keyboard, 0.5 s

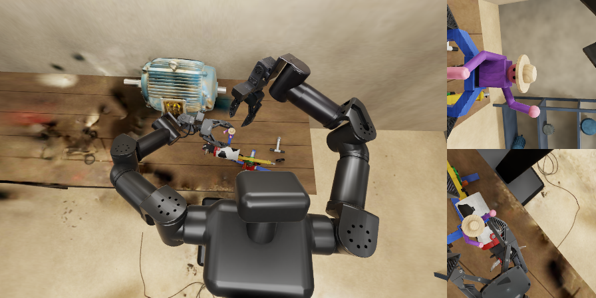R 63 758 355, -31 88 -36, -72 3 70, 58. L 44 901 328, 94 26 -24, -25 2 -97, 83. Camera 1179, 0 96 29, 100 0 0

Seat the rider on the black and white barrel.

R> x1 L> d4 w1 k1 l1 x41
